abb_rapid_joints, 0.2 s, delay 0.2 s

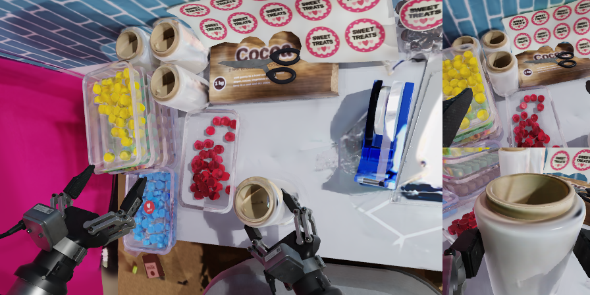R joints -50 61 -73 68 24 43 44, 255 30 108, 75 60 -27, 62 -78 -1, 72. L joints 114 -73 -27 -122 -11 11 -2, 296 203 264, 80 -13 -58, -15 -99 1, 100. Camera 292 -192 701, 8 45 -89, 3 -89 -45
T_ROB_R: MoveAbsJ [-50.3,61.0,-73.1,68.1,24.1,43.4,44.4], vmax, fine, tool0;
T_ROB_R: g_MoveTo 72.1;
T_ROB_L: MoveAbsJ [114.4,-72.8,-27.3,-122.4,-11.2,11.2,-2.2], vmax, fine, tool0;
T_ROB_L: g_MoveTo 100.4;

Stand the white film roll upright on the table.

T_ROB_R: MoveAbsJ [-50.2,58.1,-67.4,75.5,26.0,37.1,43.5], vmax, fine, tool0;
T_ROB_R: g_MoveTo 31.5;
